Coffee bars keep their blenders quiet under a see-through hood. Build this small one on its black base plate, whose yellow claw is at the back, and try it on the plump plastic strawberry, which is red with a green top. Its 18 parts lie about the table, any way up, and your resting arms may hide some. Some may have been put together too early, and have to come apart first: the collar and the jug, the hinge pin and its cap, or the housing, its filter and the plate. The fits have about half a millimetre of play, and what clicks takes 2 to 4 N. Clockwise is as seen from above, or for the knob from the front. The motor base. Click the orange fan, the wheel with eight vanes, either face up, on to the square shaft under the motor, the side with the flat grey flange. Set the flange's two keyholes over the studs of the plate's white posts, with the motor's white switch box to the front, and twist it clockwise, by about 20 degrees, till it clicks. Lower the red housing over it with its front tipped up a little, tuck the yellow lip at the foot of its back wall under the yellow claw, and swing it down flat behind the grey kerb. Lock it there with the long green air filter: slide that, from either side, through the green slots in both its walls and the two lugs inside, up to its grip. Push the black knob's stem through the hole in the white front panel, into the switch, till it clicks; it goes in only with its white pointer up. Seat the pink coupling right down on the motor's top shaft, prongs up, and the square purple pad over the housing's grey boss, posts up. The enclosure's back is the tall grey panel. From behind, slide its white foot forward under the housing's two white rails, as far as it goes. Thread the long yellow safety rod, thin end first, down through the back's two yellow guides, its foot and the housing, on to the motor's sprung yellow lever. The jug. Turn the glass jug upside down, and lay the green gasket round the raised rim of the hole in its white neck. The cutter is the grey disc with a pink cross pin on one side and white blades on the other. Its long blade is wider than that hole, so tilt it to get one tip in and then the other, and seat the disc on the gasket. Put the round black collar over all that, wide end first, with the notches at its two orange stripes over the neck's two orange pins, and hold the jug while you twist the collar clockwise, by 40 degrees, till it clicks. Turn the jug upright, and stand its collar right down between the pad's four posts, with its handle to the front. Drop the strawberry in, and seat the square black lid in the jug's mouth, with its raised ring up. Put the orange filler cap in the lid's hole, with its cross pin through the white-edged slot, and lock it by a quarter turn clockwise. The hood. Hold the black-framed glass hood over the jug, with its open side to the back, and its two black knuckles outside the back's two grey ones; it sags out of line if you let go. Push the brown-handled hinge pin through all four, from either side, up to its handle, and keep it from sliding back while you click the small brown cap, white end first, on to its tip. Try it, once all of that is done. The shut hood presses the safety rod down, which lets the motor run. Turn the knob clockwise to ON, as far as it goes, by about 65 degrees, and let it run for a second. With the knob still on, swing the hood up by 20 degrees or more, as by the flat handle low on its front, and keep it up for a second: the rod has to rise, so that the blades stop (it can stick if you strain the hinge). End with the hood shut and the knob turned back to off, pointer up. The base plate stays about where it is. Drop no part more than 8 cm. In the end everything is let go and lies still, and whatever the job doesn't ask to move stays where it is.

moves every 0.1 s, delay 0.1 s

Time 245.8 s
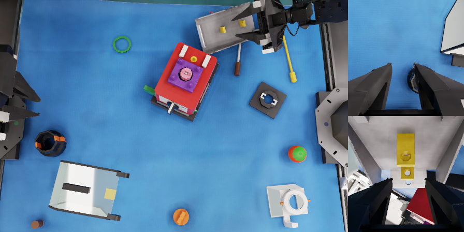C577 R541681350427566516527549417034 L438642286548588500503499400022

R485508503
R487507503
R489505502
R490505502
R489505502
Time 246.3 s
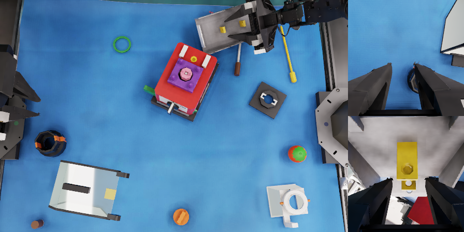C577 R538684351427566516526549417034 L438642286548588500503499400022

R488506501
R489505501
R491503500
R493502500
R494501500
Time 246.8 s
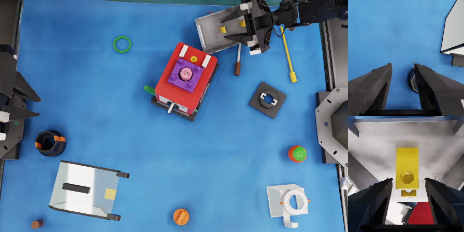C577 R536685351427566516526549417034 L438642286548588500503499400022

R494500500
R494500500
R494500500
R496500500
R498500500
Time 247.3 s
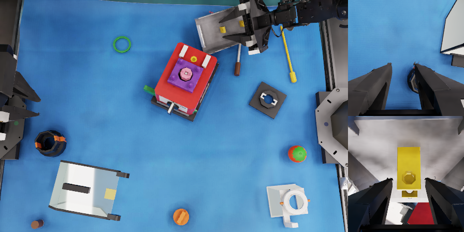C577 R535686351427566516527549417034 L438642286548588500503499400022

hold
hold
R500501499500500500466
R500500500500500500466
R500500500500500500480
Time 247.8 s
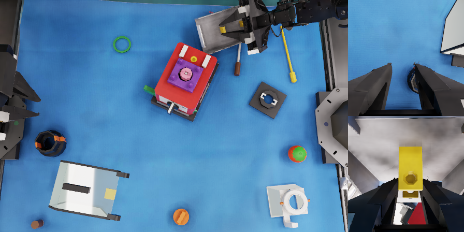C577 R534686351427566516527549417017 L438642286548588500503499400022

R500500500500500500485
R500500500500500500485
R500500500500500500485
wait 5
R498484500500500501490
R496468501499499502490
R490447502501497505490
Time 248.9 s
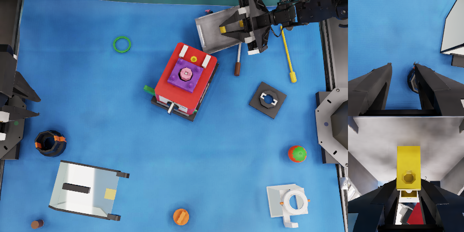C577 R534684351427567514527548416015 L438642286548588500503499400022

R486435504502495507490
R487430503502495506490
R490429502502495505490
R497429501503497502490
R502428500503498500490
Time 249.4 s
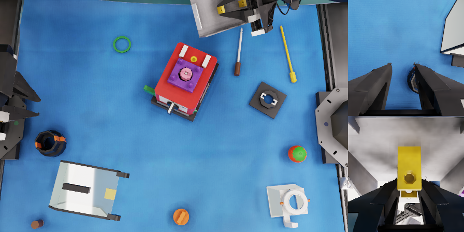C577 R529659351422562509528547416015 L438642286548588500503499400022

R508434499504499495490
R511440498505500492490
R508463492505496487490
R502483487505492484490
R496503484504489482490
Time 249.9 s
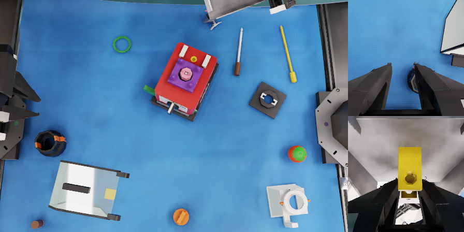C577 R532638348431572508536544418015 L438642286548588500503499400022

R494512485503489482490
R494519486503489482490
R495519488504489482490
R496519491505490482490
R496518492505490481490
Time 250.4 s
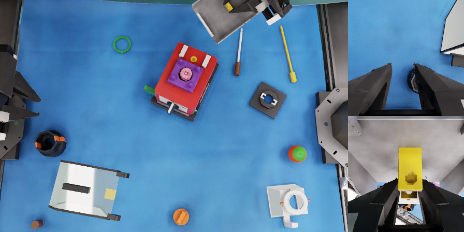C577 R530646341454589500562532428016 L438642286548588500503499400022

R497517493506491481490
R498515495507492481490
R498512497509493482490
R499512499510493482490
R498509500511493483490
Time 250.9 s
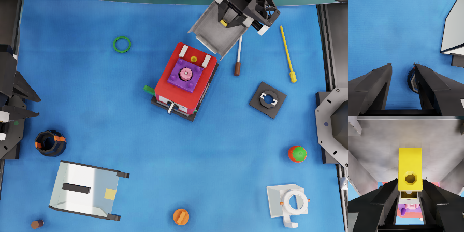C577 R530655337482598503578516440016 L438642286548588500503499400022

R498507502512494483490
R497505504513495483490
R496503505515495484490
R494499505516496485490
R493497505517496486490
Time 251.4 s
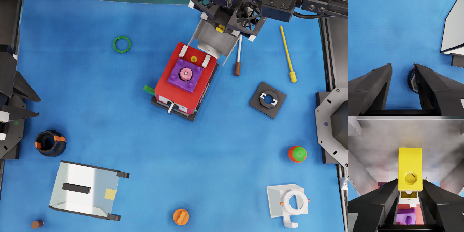C577 R529660336508598520586503450016 L438642286548588500503499400022

R492494505518497487490
R491491505520497488490
R489489505520497490490
R489487504518498492490
R490488504515498494490
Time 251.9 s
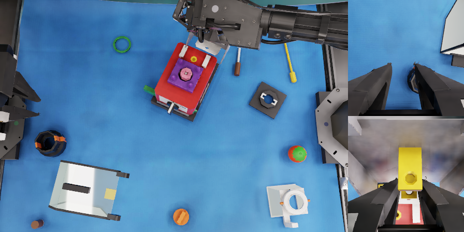C577 R525659337525586544589497455016 L438642286548588500503499400022

R490486503517499495490
R487484503520499495490
R490485501514499497490
R494489501508499500490
R499491505504501501490
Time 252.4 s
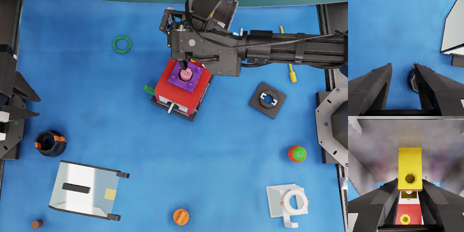C577 R520657336530574561591498458016 L438642286548588500503499400022

R500492507503501502490
R500492506503501502490
R501493506503501501490
R501494505
R501495504
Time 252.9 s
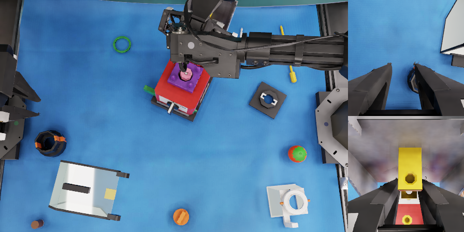C577 R520656336530572562591499458016 L438642286548588500503499400022

R501496502
R501497502
R500497501
R500498501
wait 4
R500504499
R499507499
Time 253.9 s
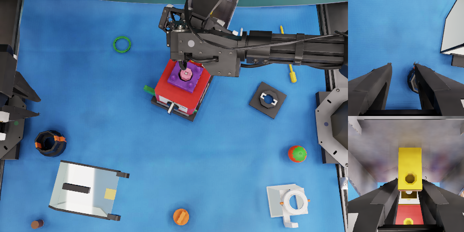C577 R520655337530572563590500457016 L438642286548588500503499400022

R499510499
R500510498
R501513498
R502515497500499497490
R502517497500499496490
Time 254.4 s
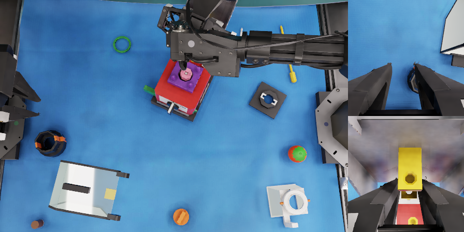C577 R519656337528572563590503457016 L438642286548588500503499400022

R502518497500499496490
R502516497499499496490
R502514497499499496490
R502513497499499496490
R502513496499499496490
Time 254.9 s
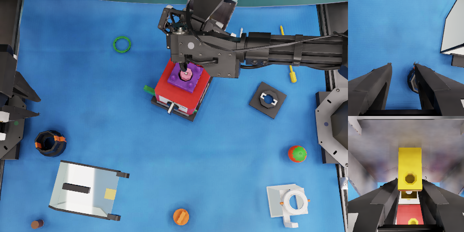C577 R519657338529572564590503456016 L438642286548588500503499400022

R502513497499499496490
R502513497499499496490
R501509497499499497490
R501506497
R500503498
R500502498
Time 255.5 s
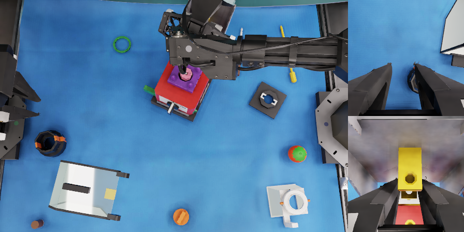C577 R520660337531571563590500457016 L438642286548588500503499400022

hold
hold
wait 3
R500501500
R499503499
R499503499
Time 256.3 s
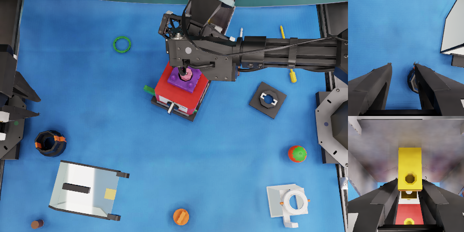C577 R520661337531571563590499457016 L438642286548588500503499400022

R500503500
R501503500
R500502500
R500502500
R500503500
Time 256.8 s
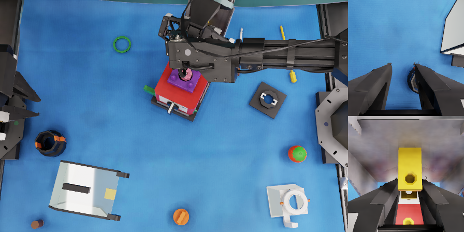C577 R520662337531571563591499458016 L438642286548588500503499400022

R500502500
R500502500
R500502500
R500503500
R500500500
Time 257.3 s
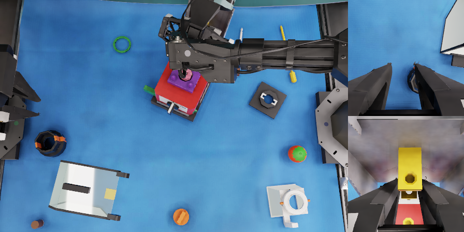C577 R520663337531571563590499457016 L438642286548588500503499400022

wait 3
R498499498
R496498497
R495498495501500500490
R494498494
R494498493
R494499492
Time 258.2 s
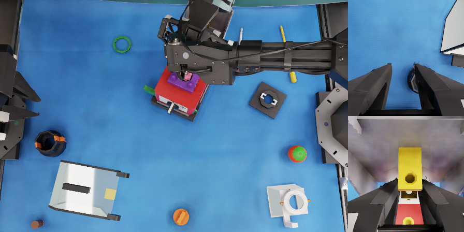C577 R520662336532570564590499457016 L438642286548588500503499400022

R493498491
R493498491
R493499490
R493499490
R492498489501499501490
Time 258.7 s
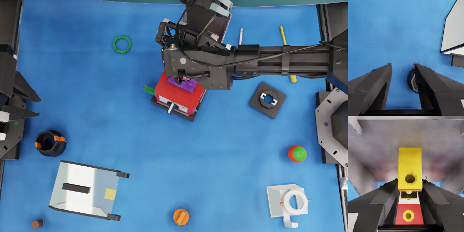C577 R519662334532570564590499457016 L438642286548588500503499400022

R492499487
R491499487
R492499488
R493499490
R493498491
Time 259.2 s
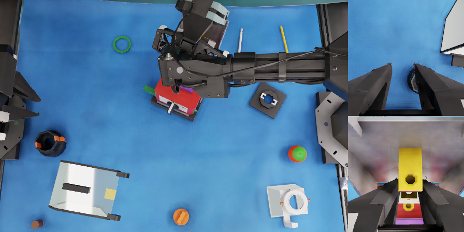C577 R517662330532569565590499457016 L438642286548588500503499400022

R493498491
R493499490
R494499490
R495499491500500500490
R496499494
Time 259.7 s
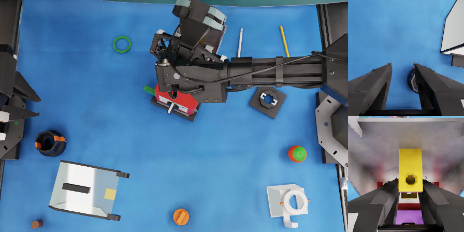C577 R516662328532569565590499457016 L438642286548588500503499400022

R497499496
R497499495
R497499495
R497499495
R497499496
R498499496
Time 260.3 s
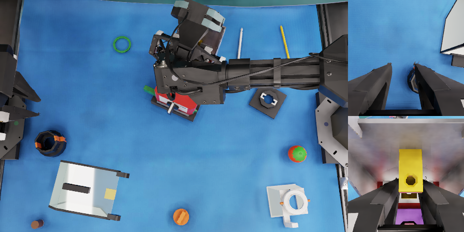C577 R516662328533568565590498457016 L438642286548588500503499400022

R497500496
R498500497
R498500497
R498499498
R498499498500499501514
R498499498500499501512
R499500497500499500509
R503498506
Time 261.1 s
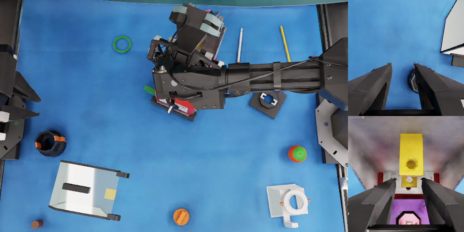C577 R514663324530569565591499459026 L438642286548588500503499400022

R504499512
R504498512
R504498509
R502499505
hold
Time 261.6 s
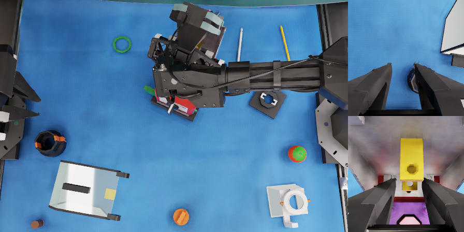C577 R515662326532569565591499458026 L438642286548588500503499400022

hold
hold
R494486487
R488474475
R486467460
R487468449
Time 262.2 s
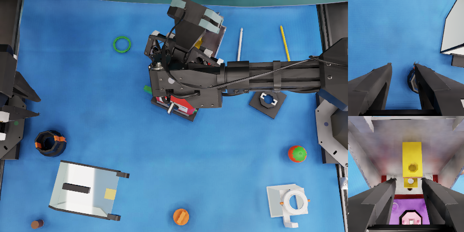C577 R513656323533568565590499456026 L438642286548588500503499400022

R498469445497498499500
R507469445495497498500
R520474470490496497500
R529474493486494497500
R527481507487496498500
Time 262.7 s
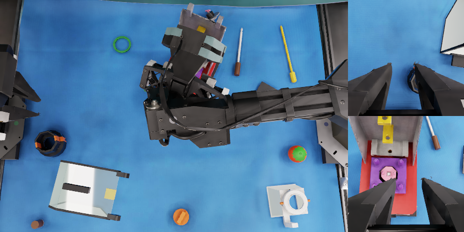C577 R515644304532572562592492461026 L438642286548588500503499400022

R529489515487497498500
R533493517486495497500
R531494515487495498500
R534496513486495499500
R537499511485494499500
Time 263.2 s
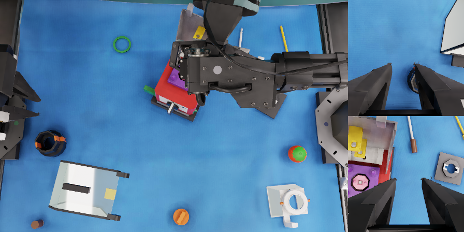C577 R527639310531582548594482470026 L438642286548588500503499400022

R534499509487495500500
R535501507487495501500
R538503504486494501500
R536504503487495501500
R537506501486495503500
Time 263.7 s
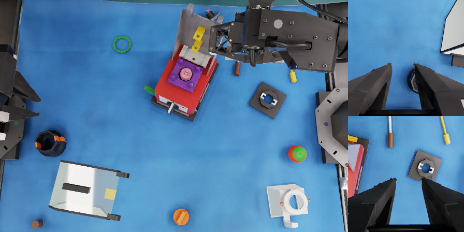C577 R543637313527590534596478483026 L438642286548588500503499400022

R538509497486494504500
R536510497487494504500
R535512494488494505500
R537515490487494506500
R534515490488495505500
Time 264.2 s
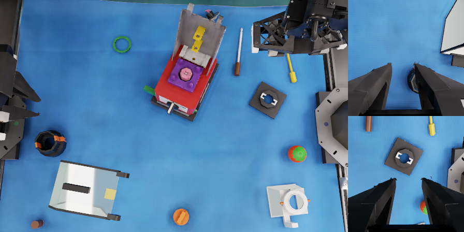C577 R560639312517597518598483497026 L438642286548588500503499400022

R532520489488495506500
R530526487488494508500
R527527488489495508500
R518533496492496506500
R511540503494498504500
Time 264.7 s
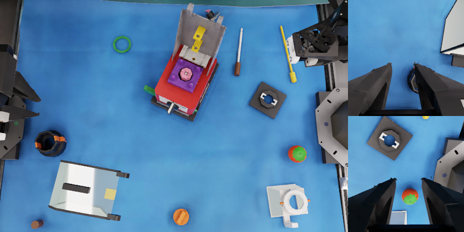C577 R574646309504600505600496509026 L438642286548588500503499400022

R507545507495499503500
R506545510496500502500
R505545513497500500500
R504544513497501499500
R506544512497501499500
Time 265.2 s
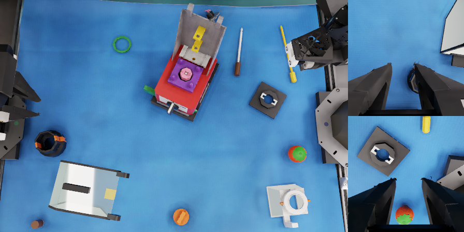C577 R578662313499600502599501512026 L438642286548588500503499400023

R508540510497501499500
R509535507497501499500
R508530504497501499500
R507526502497501499500
R507523501497501499500
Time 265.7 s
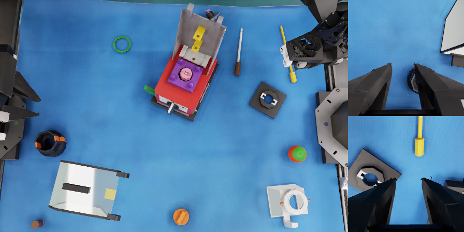C577 R581674319499600502599501512026 L438642286548588500503499400023

R506520500
R505516498497501499500
R505515497
R505514497498501499500
R506515497497501499500
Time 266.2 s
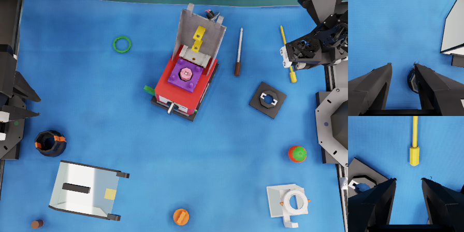C577 R582679320499600502599501512026 L438642286548588500503499400023

R506515497497501499500
R505514497497502499500
R503511496497502499500
R503509495497501499500
R502508495497501499500
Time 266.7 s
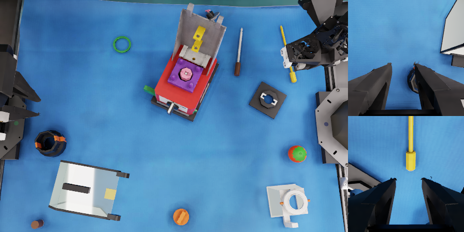C577 R583682321499600502599501512026 L438642286548588500503499400023

R502507495497501499500
R502507495497501499500
R502505496
R501503498
R501502499
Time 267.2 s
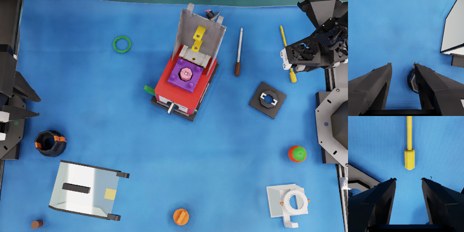C577 R584683320500600500599500511026 L438642286548588500503499400023

hold
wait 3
R500511499
R500519499
R500522500
R499514500
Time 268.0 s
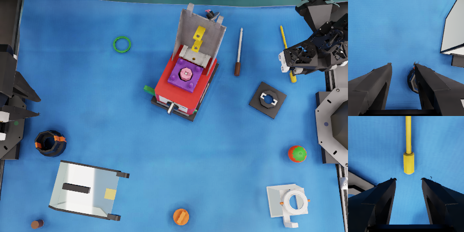C577 R584688319500600499599500511026 L438642286548588500503499400023

R500511500
R500511500501500499500
R500512499
R500510499
R499506499
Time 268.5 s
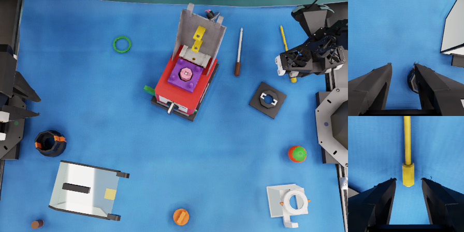C577 R584693320500600500599500510026 L438642286548588500503499400023

R500506498
R500507498
R500508498
R499507498
R499504498
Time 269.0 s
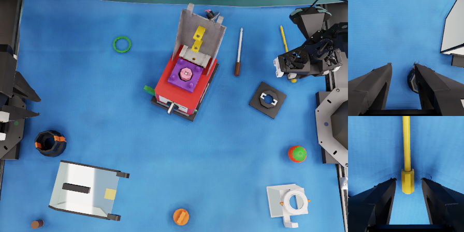C577 R584696320501600500600499510026 L438642286548588500503499400023

R499502498
R499501498
R500501498
R500500498
R499500498
R499500498
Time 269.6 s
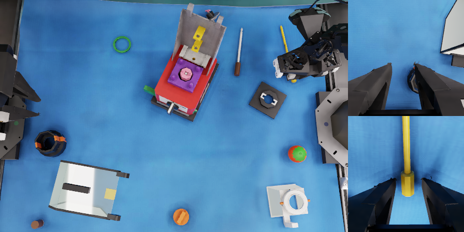C577 R584697320501600500599499510026 L438642286548588500503499400023

hold
hold
hold
hold
R500500500500500500473
R500500500500500500473
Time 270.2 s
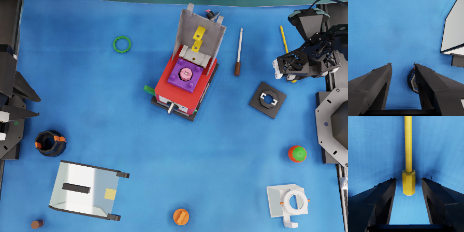C577 R584697319501600500599499511020 L438642286548588500503499400023

R500500500500500500487
R500500500500500500489
R500500500500500500489
R500500500500500500489
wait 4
R493487497500501504490
R486474494501502507490
R473474490502505513490
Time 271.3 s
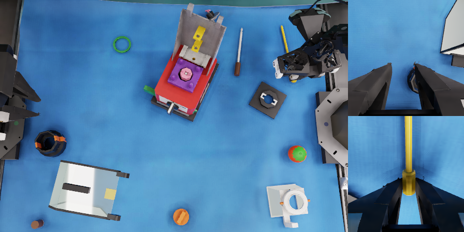C577 R583695318499600500600501510011 L438642286548588500503499400023

R464480488502507518490
R471488492502505514490
R473490490501506514490
R469488487501508517490
R466485485500510520490
